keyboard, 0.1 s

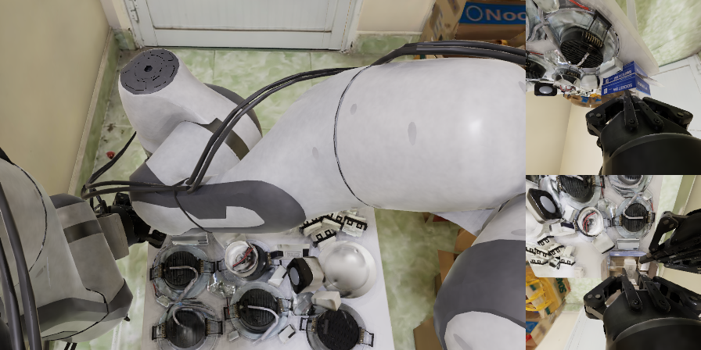R -134 732 379, -2 100 7, -100 -2 -2, 21. L -174 767 356, 53 63 57, -73 0 68, 0. Camera 848, 0 87 49, 100 0 0

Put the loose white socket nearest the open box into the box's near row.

R> f2 x21
